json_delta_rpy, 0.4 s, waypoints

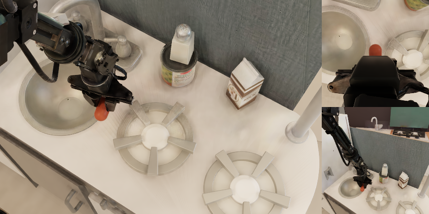R 275 32 71, 7 1 -100, 24 -97 1, 20. Camera 46 -211 724, 37 22 -90, 52 -86 0

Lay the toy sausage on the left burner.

{"arm": {"position": {"x": 2.8, "y": -62.0, "z": 5.1}, "rotation": {"roll": -1.3, "pitch": 0.4, "yaw": 0.5}, "grip": 0.00}}
